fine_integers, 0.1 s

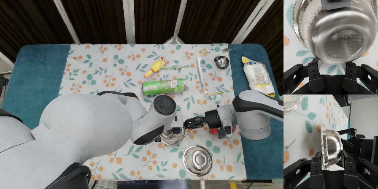R 396 -174 71, -20 91 -36, -7 36 93, 37. L 389 -68 17, 0 0 -100, -100 -5 0, 45. Camera 199 -12 850, 40 2 -92, 6 -100 0
39646,-17387,7112,2601,-24827,-16959,3650,38866,-6764,1674,-22762,21642,94,4526

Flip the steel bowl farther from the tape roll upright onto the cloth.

39585,-16874,7591,826,-25450,-17831,3619,38648,-5745,2356,-22777,21673,25,4500
